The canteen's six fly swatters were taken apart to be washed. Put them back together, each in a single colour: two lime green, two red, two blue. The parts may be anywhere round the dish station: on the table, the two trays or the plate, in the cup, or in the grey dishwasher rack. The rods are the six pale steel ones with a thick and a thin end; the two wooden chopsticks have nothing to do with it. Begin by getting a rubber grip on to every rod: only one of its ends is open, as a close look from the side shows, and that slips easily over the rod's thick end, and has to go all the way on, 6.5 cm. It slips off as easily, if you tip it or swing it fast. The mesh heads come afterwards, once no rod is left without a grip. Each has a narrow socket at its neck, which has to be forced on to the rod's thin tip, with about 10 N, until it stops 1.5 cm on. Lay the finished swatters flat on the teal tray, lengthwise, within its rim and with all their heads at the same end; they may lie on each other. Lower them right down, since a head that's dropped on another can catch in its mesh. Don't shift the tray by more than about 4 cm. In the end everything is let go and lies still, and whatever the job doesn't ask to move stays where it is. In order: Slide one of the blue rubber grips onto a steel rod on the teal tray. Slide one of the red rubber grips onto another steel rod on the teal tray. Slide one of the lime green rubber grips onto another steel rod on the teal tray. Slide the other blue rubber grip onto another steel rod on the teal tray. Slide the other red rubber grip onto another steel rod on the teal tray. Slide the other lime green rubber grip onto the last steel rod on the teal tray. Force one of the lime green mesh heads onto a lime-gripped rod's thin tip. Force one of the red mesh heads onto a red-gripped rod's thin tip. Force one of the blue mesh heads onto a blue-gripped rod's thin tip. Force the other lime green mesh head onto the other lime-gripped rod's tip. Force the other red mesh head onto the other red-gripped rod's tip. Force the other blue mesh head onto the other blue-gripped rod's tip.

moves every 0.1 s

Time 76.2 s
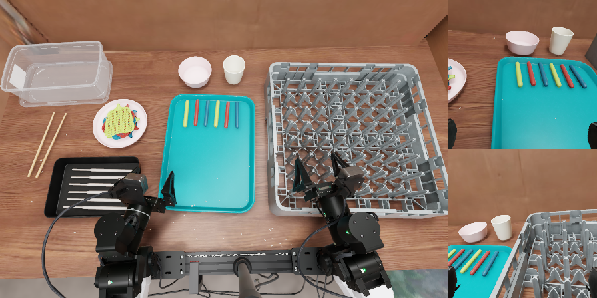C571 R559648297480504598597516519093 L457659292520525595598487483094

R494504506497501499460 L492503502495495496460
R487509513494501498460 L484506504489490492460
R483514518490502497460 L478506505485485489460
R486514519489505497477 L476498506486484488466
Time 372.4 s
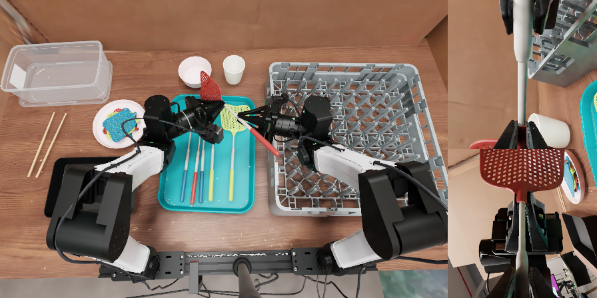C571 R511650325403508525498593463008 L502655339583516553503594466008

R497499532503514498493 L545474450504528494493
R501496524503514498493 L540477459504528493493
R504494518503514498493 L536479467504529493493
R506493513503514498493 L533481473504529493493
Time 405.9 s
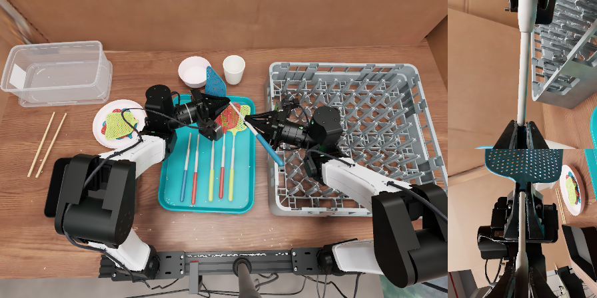C571 R516647322407508535498596471008 L506652339591512539501595469009

L498498502
L499499502
L499499501
L499499501
L499499501
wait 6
L500499500501501501493
R499499498 L500499499502501501492
R499499498500498500493 L500499498
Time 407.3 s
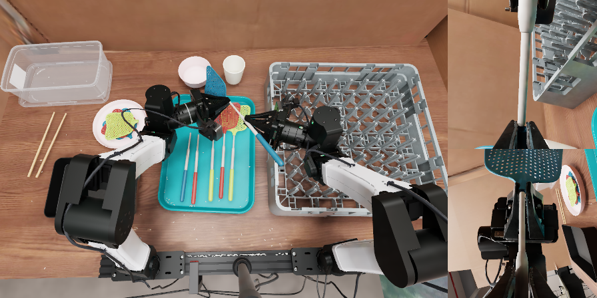C571 R516647322407508535498596471008 L506652339591512539501595470009

R499500498 L501499497502502500493
R499499497 L501498496502503500492
R499499496 L502498495501504500493
R499499498 L502498495501504500492
R500500499 L501498496501503500493
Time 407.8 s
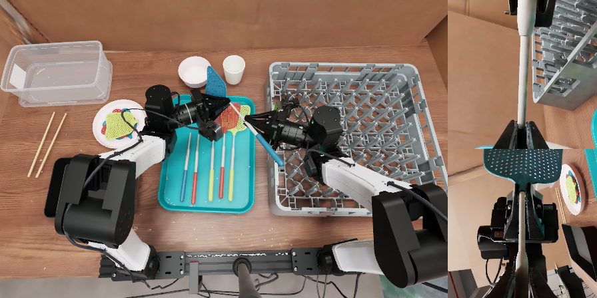C571 R516647322407508535498596471008 L506652339592511538501595470009

R500499498 L501498496501503500493
R499499497500498500493 L502498495501504500492
R499499497 L503498493501505500493
R499499497 L503497491501506499492
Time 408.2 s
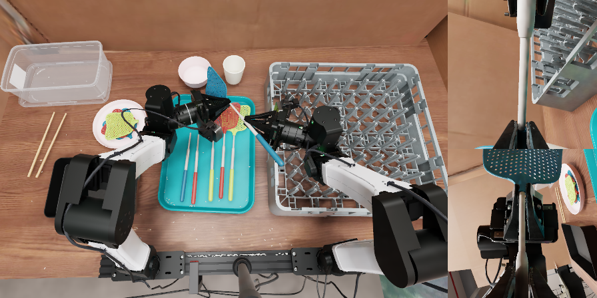C571 R516647322406509534498596471008 L506652338592512537500595470009

R499498497 L503496492501506499493
R499498498 L503496493501505499493
R499499498 L503496493501505499492
R499499498 L502497494501505499492
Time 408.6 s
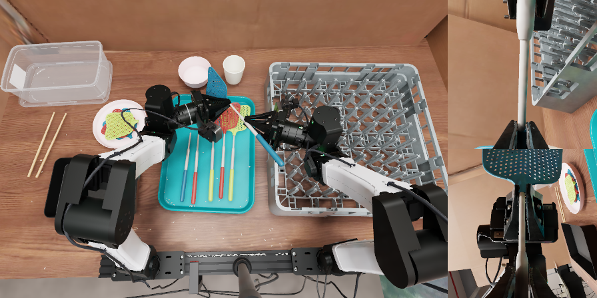C571 R516647322406509534498596471008 L506652338593511536500595470009

L502497494501504499493
L502497494501504499492
L502497495501504499492
L502497496501503500492
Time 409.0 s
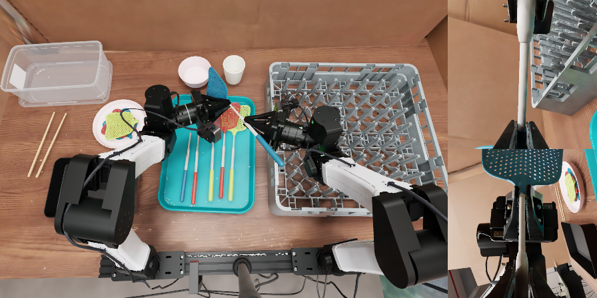C571 R515647321406509533498596471008 L506652337593511534500595470009

L502497497
L502498498
L502498498
L502498499
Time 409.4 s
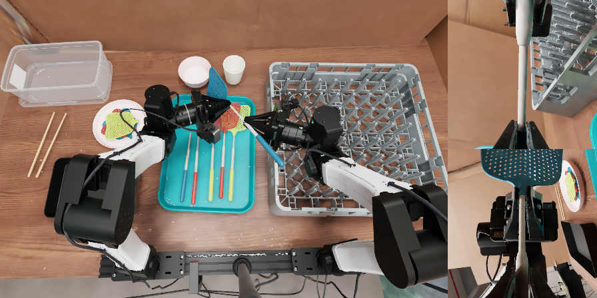C571 R515647321406508533498596471008 L506652337594511533500596471009

L502498499
L501498500
L501498500
L501498501
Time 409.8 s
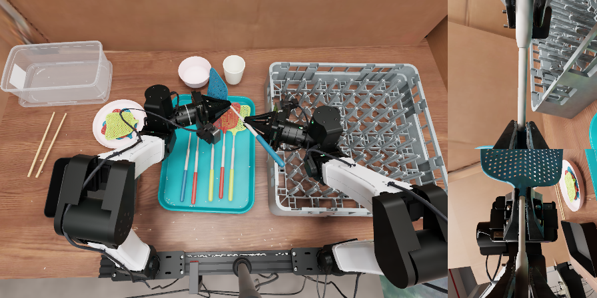C571 R515647321406509533498596471008 L507652336594511532499596470009

L501498501
L501498502
L501498502
L501499502
L500499502
R496502508 L506497491
R491505516 L512495481
R488508521 L515495473
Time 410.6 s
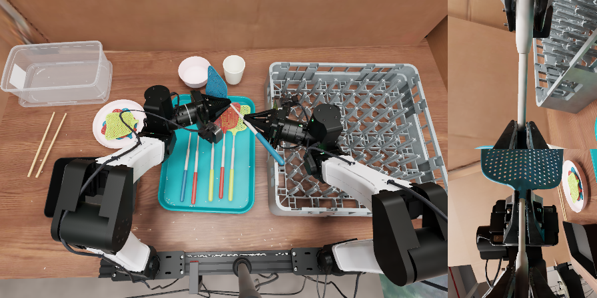C571 R515646323405507531498596473008 L506650337591511539500596473009

R486513525 L521498464498504499493
R486515527497503499493 L528499456497510498493
R486515529497505499493 L536496448497516497492
R490514527498507498493 L539494447497521496493
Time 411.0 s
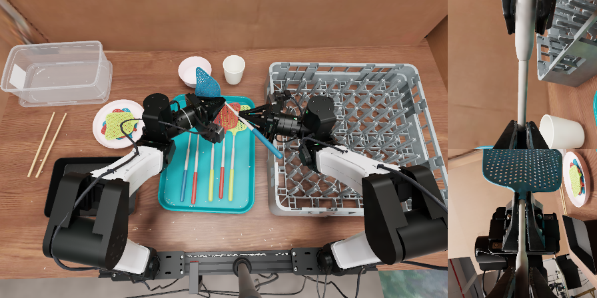C571 R512647325403506524499596473008 L502650339582515555501596473009

R492513524498509498493 L541494446497525495493
R494513523497510498493 L544495444497529494493
R494515522497510498493 L544496443497530494493
R498512515497510498493 L539498452497530494493
